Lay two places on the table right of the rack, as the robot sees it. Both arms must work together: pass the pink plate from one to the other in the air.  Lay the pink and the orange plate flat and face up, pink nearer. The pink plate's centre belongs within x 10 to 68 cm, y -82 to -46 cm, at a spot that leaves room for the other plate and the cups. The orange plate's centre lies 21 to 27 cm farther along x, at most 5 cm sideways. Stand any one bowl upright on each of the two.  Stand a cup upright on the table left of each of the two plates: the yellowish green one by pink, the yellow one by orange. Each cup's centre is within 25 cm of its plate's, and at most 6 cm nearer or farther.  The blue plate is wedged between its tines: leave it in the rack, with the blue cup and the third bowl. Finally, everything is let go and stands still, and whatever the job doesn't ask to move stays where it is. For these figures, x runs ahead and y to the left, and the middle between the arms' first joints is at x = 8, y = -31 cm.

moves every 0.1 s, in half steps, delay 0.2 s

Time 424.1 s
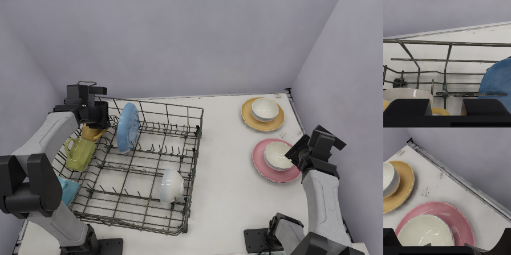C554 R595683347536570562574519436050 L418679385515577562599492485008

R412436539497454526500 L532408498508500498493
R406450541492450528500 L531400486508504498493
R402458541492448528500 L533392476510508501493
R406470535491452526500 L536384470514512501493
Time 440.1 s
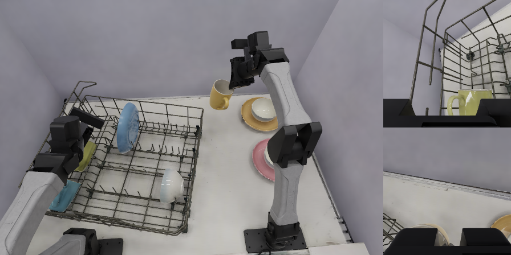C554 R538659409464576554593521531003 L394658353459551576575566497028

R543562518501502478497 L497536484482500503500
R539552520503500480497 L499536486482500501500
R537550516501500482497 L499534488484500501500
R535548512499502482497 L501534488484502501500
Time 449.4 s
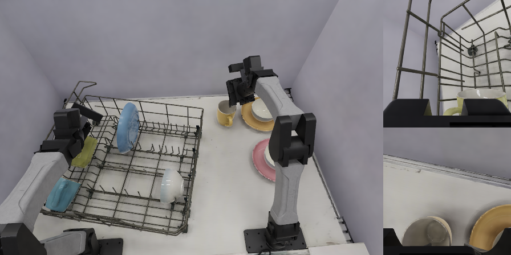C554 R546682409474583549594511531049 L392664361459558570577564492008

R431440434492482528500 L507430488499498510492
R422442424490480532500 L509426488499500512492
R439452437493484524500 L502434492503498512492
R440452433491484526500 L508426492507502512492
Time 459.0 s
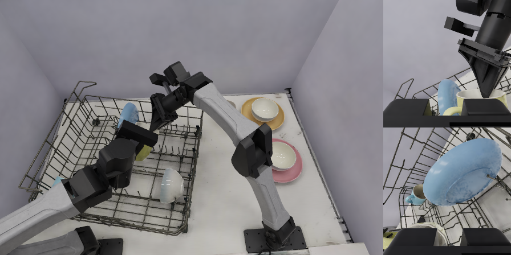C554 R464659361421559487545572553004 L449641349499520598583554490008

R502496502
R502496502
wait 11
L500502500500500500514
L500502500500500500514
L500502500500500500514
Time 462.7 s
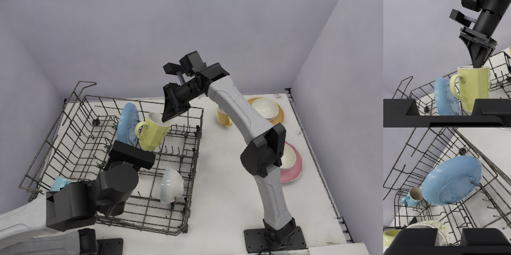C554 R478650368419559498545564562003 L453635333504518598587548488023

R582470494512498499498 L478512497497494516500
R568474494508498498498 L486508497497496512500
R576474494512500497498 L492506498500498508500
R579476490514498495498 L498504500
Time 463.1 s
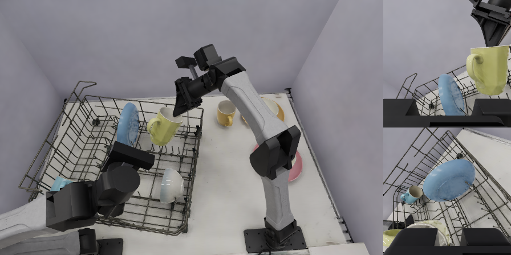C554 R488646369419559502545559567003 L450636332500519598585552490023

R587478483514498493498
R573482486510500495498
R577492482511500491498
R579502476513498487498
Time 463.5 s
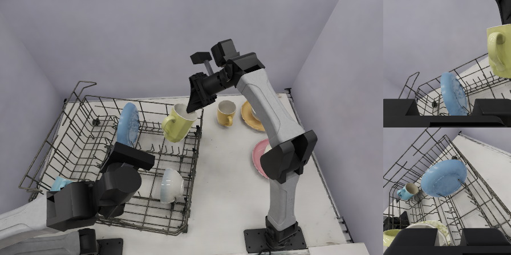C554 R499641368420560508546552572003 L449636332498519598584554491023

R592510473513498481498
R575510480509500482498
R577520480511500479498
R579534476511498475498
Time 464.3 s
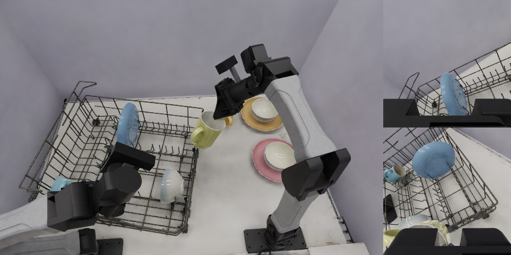C554 R521643361429568515549535580003 L449636332499519598584554491023

R579574486514488469498
R564558495511492475498
R557558511515488475498
R555566519519484477498
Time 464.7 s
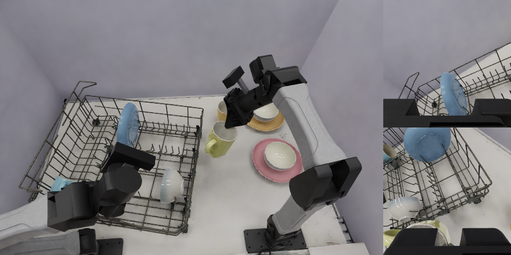C554 R530651357435575514548526584003 L449636332499519598584554491023

R559580517521482475498
R553568515517486479498
R545558522517486481498
R536548530519486485498
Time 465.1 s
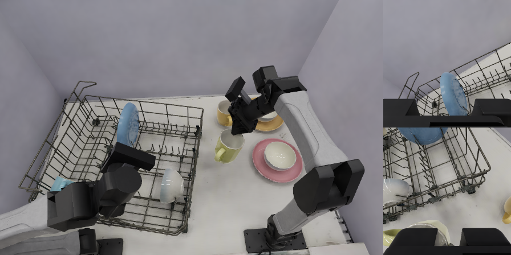C554 R536661357440579513543518589003 L449636332499519598584554491023

R535546528519488487498
R533544522515490487498
R531538520513492489498
R525524517511494491498
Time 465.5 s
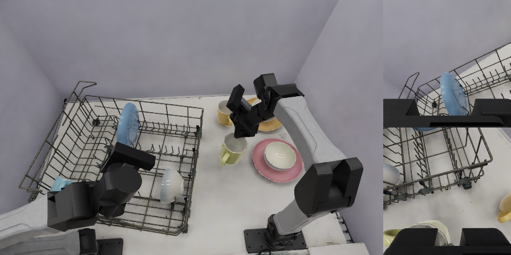C554 R539668359442580514537510593003 L449636332499519598584554491023

R523522515509496490498
R523520513507498490498
R523526511505498490498
R526528509505498490498
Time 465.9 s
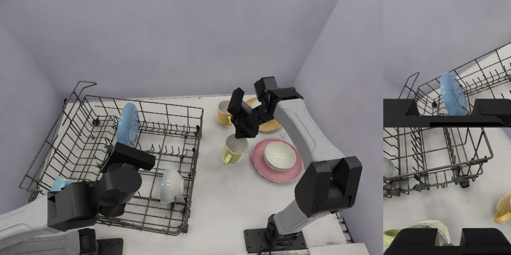C554 R540670361442580516533505594003 L449636332499519598584554491023

R526528509505498490498
R524526509505498490498
R522518507503500490498
R520514507502500492498
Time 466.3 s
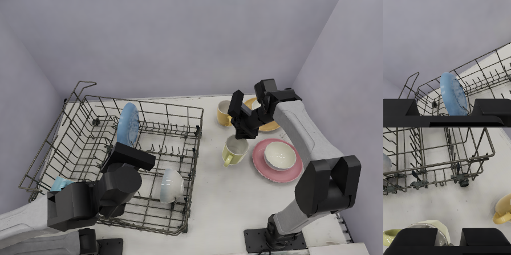C554 R541673362442580516531504595003 L449636332499519598584554491023

R520512505500502492498
R520512503500502492498
R520512503500502492498
R518512501498502492498
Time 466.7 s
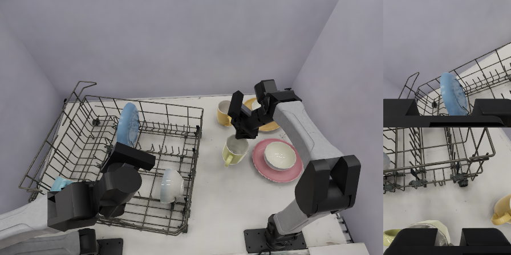C554 R541673362442580517530502595003 L449636332499519598584554491023

R512508501498502494498
R506506500
R502504500
hold
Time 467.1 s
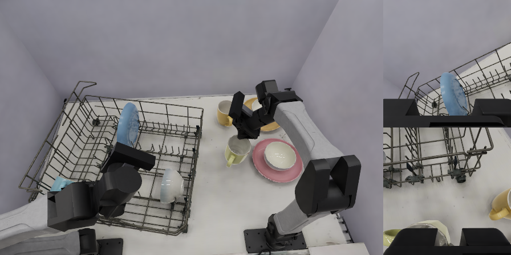C554 R543674363445582518531501595003 L449636332499519598584554491023

hold
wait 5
R500514498
R500524498
R500536498
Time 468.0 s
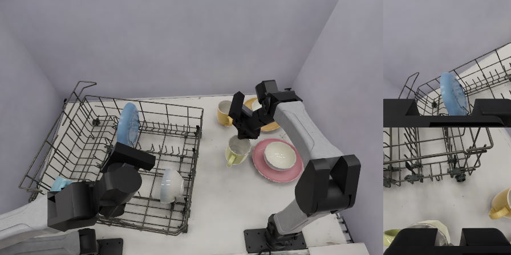C554 R543675363445582517532501595003 L450636332499519598584554491023

R500540500
R498536506
R497526512
R497520514506500502498
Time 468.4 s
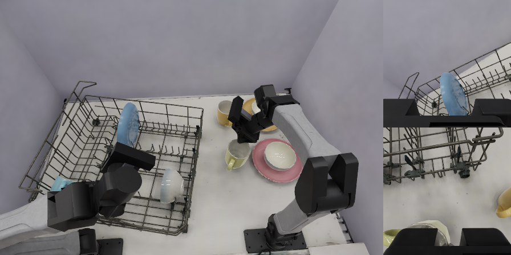C554 R544680361446583515532504595003 L450636332499519598584554491023

R497520512506500502498
R498518508
R498520506
R498520506
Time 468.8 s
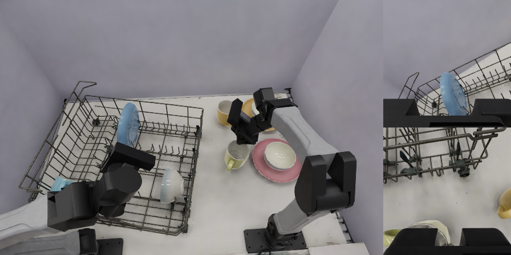C554 R544683362445582516532503595003 L450636332499519598584554491023

R498518508
R500512506
R498508508
R498506506
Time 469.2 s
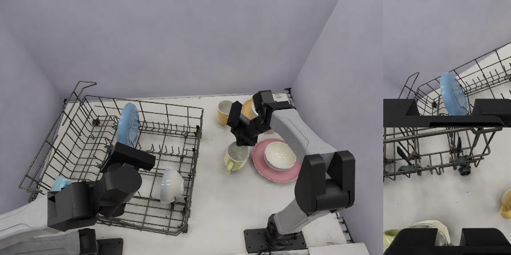C554 R544685362445582516532502595003 L450636332499519598584554491023

R498504504
R498506504
R498504502
hold
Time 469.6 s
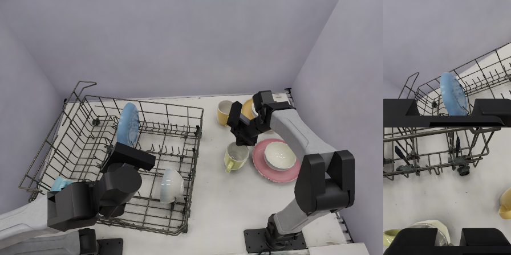C554 R544686362445582517532502595003 L450636332499519598584554491023

hold
hold
R498500500500500500528
R498500498500500500528
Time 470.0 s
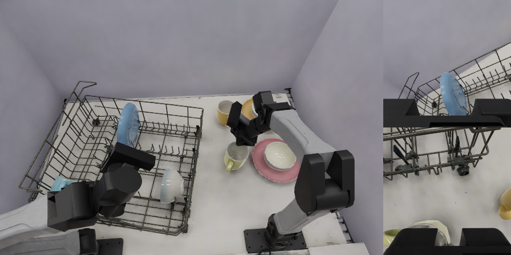C554 R544686363445582517532501595003 L450636332499519598584554491023

R498500498500500500523
hold
R502502498
R502502496
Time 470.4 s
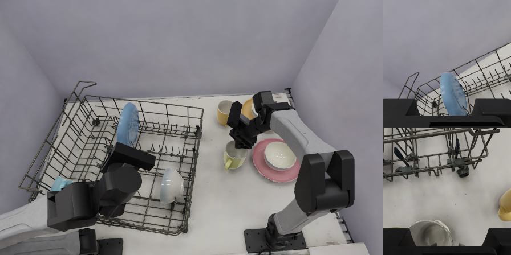C554 R543686363444581518531501595030 L450636332499519598584554491023

R502502498
R502502498
hold
hold
R504500498
R504500498
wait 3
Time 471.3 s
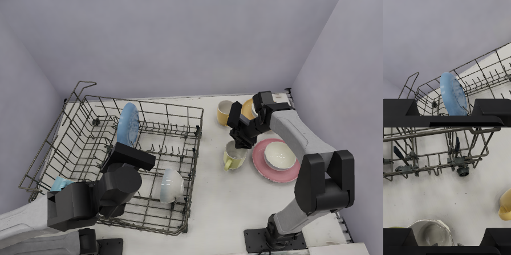C554 R543686363445582518532501595030 L450636332499519598584554491023

R504488498
R506476496
R510458495
R516440497
R518424501
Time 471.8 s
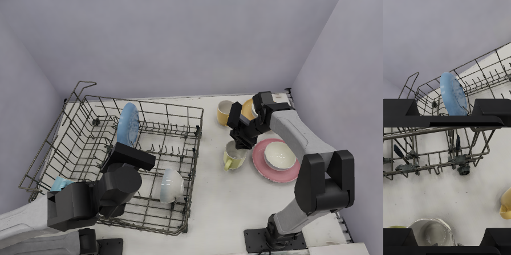C554 R544686361445582516532503595030 L450637332499519598584554491023

R518420501
R516406493
R519394489
R519380485
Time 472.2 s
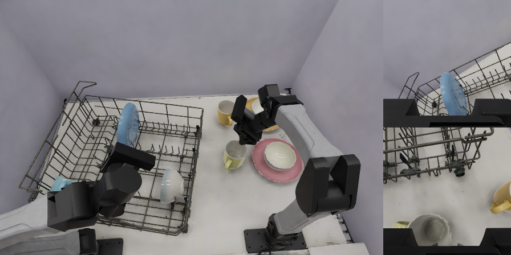C554 R547675362446582518534501594030 L450637332499519598584554491023

R517378481498494502500
R509422476492494502500
R503470476486494503500
R499508476482494503500
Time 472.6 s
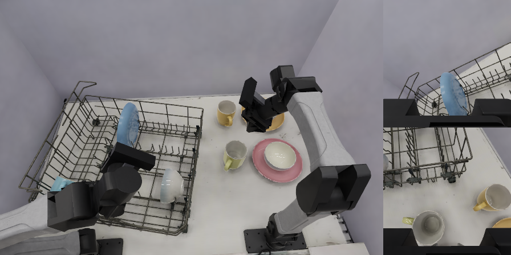C554 R550654364446581525534493594030 L450637332499519598584554491023

R499514484486496503500
R496506494494496504500
R496502498498496504500
R496500500
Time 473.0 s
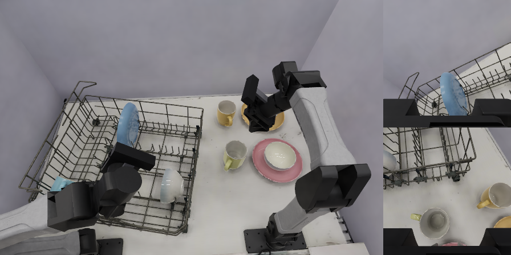C554 R550655361446582519533500594030 L450637332499519598584554491023

R498500502
R498500504
R500496506
R500496504
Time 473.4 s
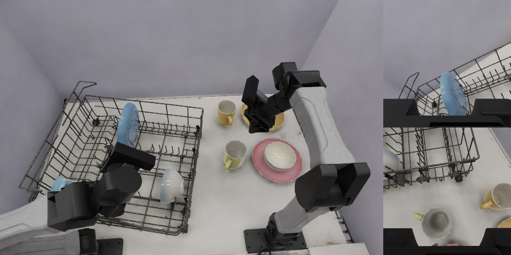C554 R550656360445582516531502595030 L450637332499519598584554491023

R500496504
hold
hold
hold
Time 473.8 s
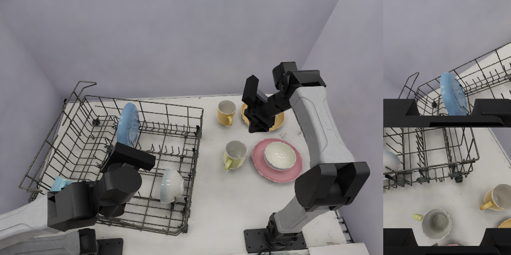C554 R549656360445582517531502595030 L450637332499519598584554491023

hold
hold
hold
hold
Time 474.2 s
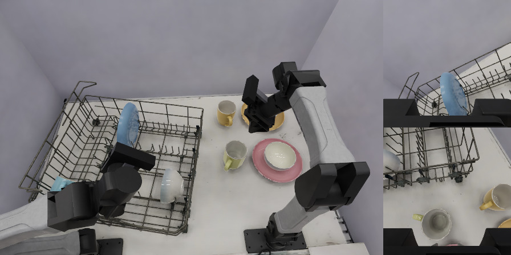C554 R549656360445582517531502595030 L450637332499519598584554491023

hold
hold
hold
hold
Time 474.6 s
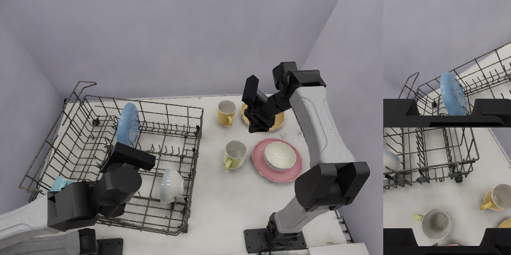C554 R549656360445582517531502595030 L450637332499519598584554491023

hold
hold
hold
hold
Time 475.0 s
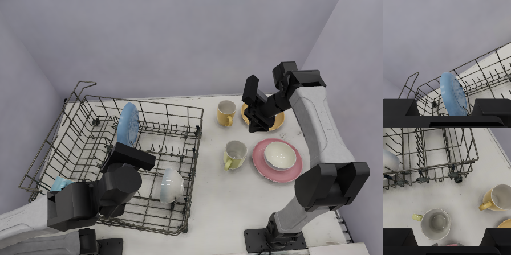C554 R549656361445582517531501595030 L450637332499519598584554491023

done
